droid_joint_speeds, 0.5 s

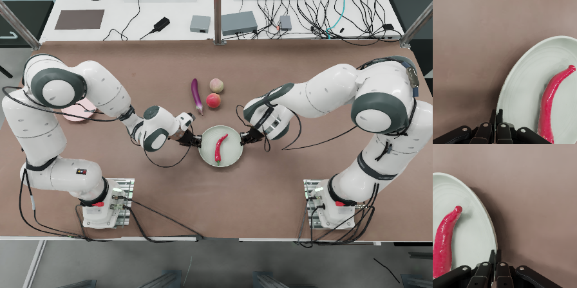R joints 35 15 22 -145 92 167 -42, 249 -127 42, -7 48 -87, 10 -87 -49, 5. L joints -3 29 -48 -154 -3 192 -40, 239 94 40, 0 -46 -89, -2 -89 46, 5. Camera -228 -14 1127, 40 2 -92, 0 -100 -2

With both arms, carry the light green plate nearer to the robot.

[-0.01, 0.00, 0.00, 0.00, 0.00, 0.00, -0.01, 1.00, 0.01, 0.01, -0.02, 0.00, -0.08, 0.00, 0.07, 1.00]
